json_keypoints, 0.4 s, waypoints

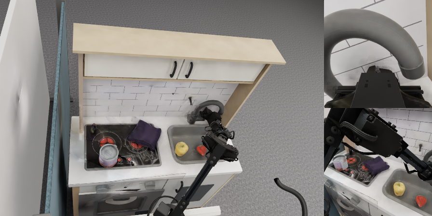R 414 -268 119, 97 -8 -23, -16 -94 -31, 7. Camera -191 261 948, 58 -31 -76, -21 -95 22
{"arm": {"points": [297.9, -258.3, 147.1, 416.3, -255.8, 123.5, 412.1, -280.9, 115.1]}}

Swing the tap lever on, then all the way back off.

{"arm": {"points": [297.9, -263.2, 146.6, 418.0, -249.6, 126.1, 410.1, -296.8, 110.2]}}
